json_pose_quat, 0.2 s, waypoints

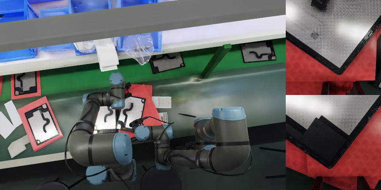R 165 42 25, 1 0 -100, 29 -96 0, 48. L 473 131 30, 0 0 -100, -29 96 0, 34. Camera 114 41 1422, 22 -3 -97, -14 -99 0
{"right": {"position": [0.165, 0.042, 0.025], "rotation": [0.001, -0.989, -0.147, -0.003], "gripper": 0.048}, "left": {"position": [0.473, 0.131, 0.030], "rotation": [0.001, 0.147, -0.989, 0.001], "gripper": 0.034}}

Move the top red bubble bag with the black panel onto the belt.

{"right": {"position": [0.165, 0.041, 0.023], "rotation": [0.000, -0.989, -0.147, -0.003]}, "left": {"position": [0.472, 0.131, 0.027], "rotation": [0.002, 0.148, -0.989, 0.001], "gripper": 0.035}}
